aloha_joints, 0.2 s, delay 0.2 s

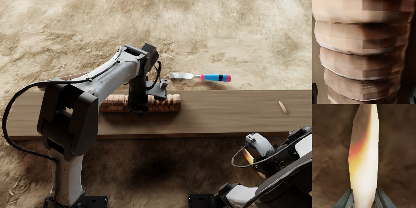R joints -54 83 42 -50 -1 -86, 123 -393 338, 0 4 -100, 53 -85 -4, 23. L joints -28 120 99 -67 1 61, 360 33 388, 2 -2 -100, -100 0 -2, 96. Camera 2 1 1015, 48 -4 -88, -2 -100 4
[-0.496, 2.103, 1.729, -1.171, 0.017, 1.071, 0.98, -0.945, 1.453, 0.727, -0.881, -0.026, -1.502, 0.23]

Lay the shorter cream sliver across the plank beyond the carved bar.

[-0.408, 1.931, 1.725, -1.286, 0.024, 1.158, 0.97, -0.642, 1.295, 0.947, -1.186, -0.038, -1.060, 0.00]
